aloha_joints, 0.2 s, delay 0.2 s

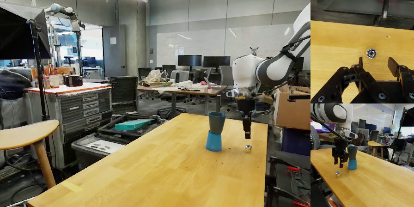R joints 56 -26 -81 -157 -45 135 9, 323 -114 82, -15 -1 -99, -8 100 0, 56. Camera 249 816 400, 50 -84 -21, -86 -51 0
[0.984, -0.456, -1.416, -2.737, -0.779, 2.361, 0.165, 0.64]

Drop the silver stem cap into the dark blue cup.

[1.326, -0.353, -1.807, -2.749, -0.833, 2.560, 0.191, 0.63]
